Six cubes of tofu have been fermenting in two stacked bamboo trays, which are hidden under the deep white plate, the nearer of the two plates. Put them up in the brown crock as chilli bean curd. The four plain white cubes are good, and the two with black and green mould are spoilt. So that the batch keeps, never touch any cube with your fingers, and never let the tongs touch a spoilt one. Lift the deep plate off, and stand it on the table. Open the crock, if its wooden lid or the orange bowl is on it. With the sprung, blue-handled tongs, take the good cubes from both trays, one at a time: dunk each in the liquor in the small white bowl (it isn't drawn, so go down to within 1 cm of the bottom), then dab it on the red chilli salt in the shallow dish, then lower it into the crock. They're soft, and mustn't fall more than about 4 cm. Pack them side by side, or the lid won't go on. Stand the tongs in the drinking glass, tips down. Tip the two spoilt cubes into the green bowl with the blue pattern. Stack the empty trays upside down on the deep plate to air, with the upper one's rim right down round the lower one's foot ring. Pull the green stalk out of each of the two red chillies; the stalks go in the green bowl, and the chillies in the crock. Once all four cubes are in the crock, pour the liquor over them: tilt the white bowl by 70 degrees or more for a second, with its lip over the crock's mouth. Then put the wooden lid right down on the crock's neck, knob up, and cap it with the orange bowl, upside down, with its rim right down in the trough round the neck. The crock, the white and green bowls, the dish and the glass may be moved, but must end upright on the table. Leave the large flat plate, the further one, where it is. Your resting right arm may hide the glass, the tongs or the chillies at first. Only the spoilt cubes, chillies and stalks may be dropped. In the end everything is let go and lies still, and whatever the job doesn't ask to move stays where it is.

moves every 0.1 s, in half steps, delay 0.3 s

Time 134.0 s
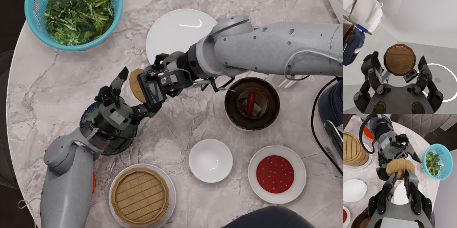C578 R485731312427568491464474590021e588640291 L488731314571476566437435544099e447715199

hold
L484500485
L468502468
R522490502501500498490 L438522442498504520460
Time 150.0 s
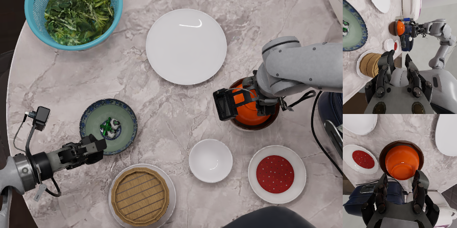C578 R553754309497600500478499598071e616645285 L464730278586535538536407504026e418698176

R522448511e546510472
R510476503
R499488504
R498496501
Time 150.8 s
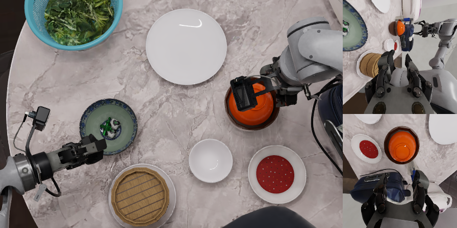C578 R560738310496600501478499598071e627643277 L464730278586535538536407504026e418698176

hold
hold
hold
hold
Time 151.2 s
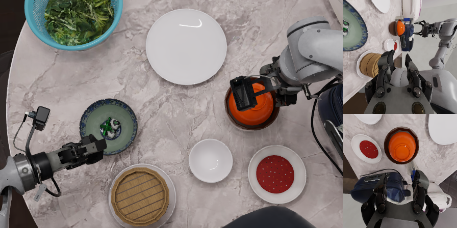C578 R560737310496600501478499598071e627643277 L464730278586535538536407504026e418698176

hold
hold
hold
hold
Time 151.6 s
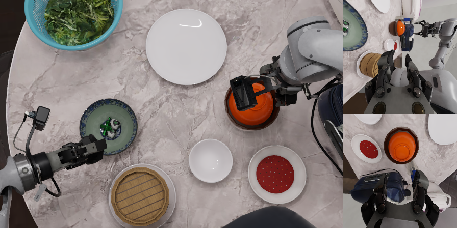C578 R560737310496600501478498598071e627643277 L464730278586535538536407504026e418698176

hold
hold
hold
hold
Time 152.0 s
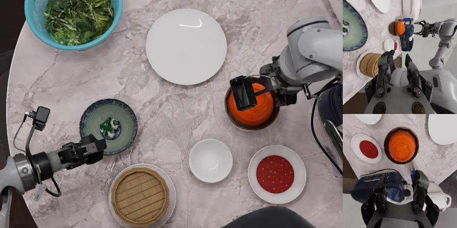C578 R560737310496600501478498598071e627643277 L464730278586535538536407504026e418698176

done
